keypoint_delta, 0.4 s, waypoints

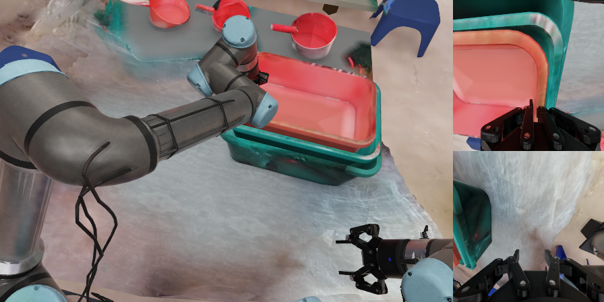R 338 760 218, -43 87 25, 4 29 -95, 63. L 137 765 749, 21 91 36, -96 12 27, 9. Camera 956, 7 84 54, 100 -9 0

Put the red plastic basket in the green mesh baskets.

R500500500500502496500499504 L499519500476504507524498494
